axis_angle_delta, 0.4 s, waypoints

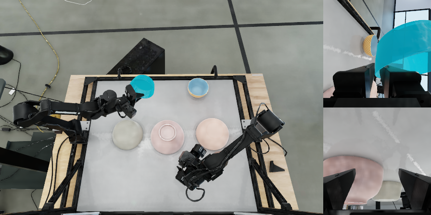R -141 -81 63, 34 48 -81, -82 57 0, 69. L 161 117 178, 50 -81 -30, 10 -28 95, 7. Camera -297 5 1016, 42 1 -91, -1 -100 -2

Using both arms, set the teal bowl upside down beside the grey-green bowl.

right rotation: 0.08 0.98 -0.18 0.1; gripper: 7.0
left position: -1.0 1.3 3.6; rotation: -0.13 -0.97 0.21 19.3; gripper: 0.0
